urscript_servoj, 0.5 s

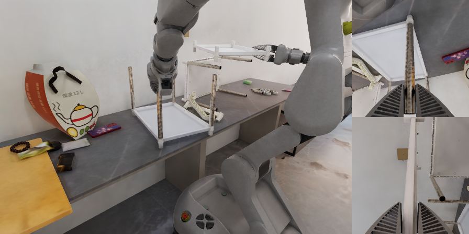R joints -128 -18 35 -114 114 -39 31, 366 -345 389, 94 32 9, 8 3 -100, 29. L joints 151 58 -50 -134 125 -21 11, 376 311 278, 66 -37 -66, 49 87 1, 19. Camera -281 782 503, 70 -59 -39, -65 -76 0
servoj([-2.2292, -0.3206, 0.6085, -1.9811, 1.9920, -0.6747, 0.5470]) # right
rq_move(193) # right
servoj([2.6272, 1.0196, -0.8685, -2.3311, 2.1849, -0.3706, 0.1997]) # left
rq_move(214) # left

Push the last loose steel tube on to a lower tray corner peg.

rq_move(255) # right
servoj([2.6330, 1.0325, -0.8543, -2.3212, 2.1955, -0.3748, 0.1909]) # left
rq_move(229) # left
